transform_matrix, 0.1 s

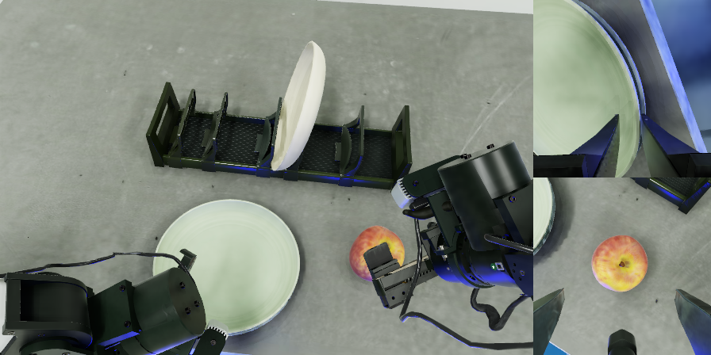R 237 -149 124, 41 26 -87, 54 -84 0, 88. L 151 110 43, 44 -19 -88, -81 33 -48, 16. Camera -36 -19 623, 58 8 -81, 14 -99 0
right matrix: 0.734 0.540 0.412 0.237 0.472 -0.842 0.262 -0.149 0.488 0.002 -0.873 0.124; gripper: 0.088
left matrix: -0.382 -0.811 0.444 0.151 -0.924 0.330 -0.193 0.110 0.010 -0.484 -0.875 0.043; gripper: 0.016

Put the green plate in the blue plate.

right matrix: 0.733 0.541 0.412 0.237 0.473 -0.841 0.262 -0.149 0.488 0.003 -0.873 0.124
left matrix: -0.381 -0.812 0.442 0.150 -0.925 0.332 -0.188 0.111 0.006 -0.480 -0.877 0.048; gripper: 0.024
